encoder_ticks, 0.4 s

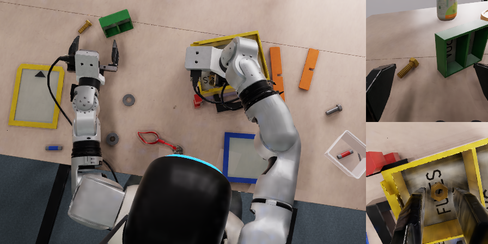R joints -92 -15 75 50 17 27 72, 333 20 53, -6 25 -97, 98 20 -1, 29. L joints -6 18 23 4 -9 7 -6, 332 314 47, 96 24 -15, 22 -97 -11, 82. Camera 56 7 920, 17 6 -98, 30 -95 0
1000,1879,2901,2612,2236,2360,2871,29,1975,2255,2310,2096,1948,2126,1980,82

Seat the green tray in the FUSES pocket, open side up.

1002,1879,2902,2612,2234,2361,2871,0,1980,2267,2296,2098,1932,2122,1994,82
